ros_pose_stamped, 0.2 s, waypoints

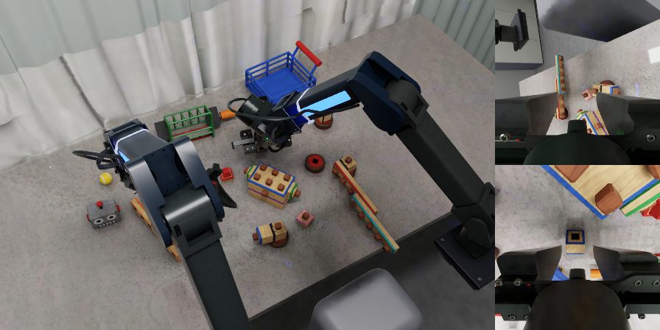R 493 -71 54, 48 -13 -87, 27 96 1, 45. L 272 152 227, -41 -66 -63, 16 62 -76, 45. Camera -169 354 1037, 51 -29 -81, -51 -86 -1
right_pose: {position: {x: 0.4931, y: -0.0712, z: 0.0542}, orientation: {x: 0.134, y: 0.958, z: -0.032, w: 0.253}}
right_gripper: {position: 0.0455}
left_pose: {position: {x: 0.2722, y: 0.1516, z: 0.2272}, orientation: {x: -0.163, y: -0.887, z: 0.401, w: 0.158}}
left_gripper: {position: 0.0451}

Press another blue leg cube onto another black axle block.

right_pose: {position: {x: 0.4965, y: -0.0755, z: 0.0489}, orientation: {x: 0.140, y: 0.956, z: -0.036, w: 0.256}}
right_gripper: {position: 0.0454}
left_pose: {position: {x: 0.2731, y: 0.1513, z: 0.2266}, orientation: {x: -0.163, y: -0.887, z: 0.401, w: 0.159}}
left_gripper: {position: 0.0463}
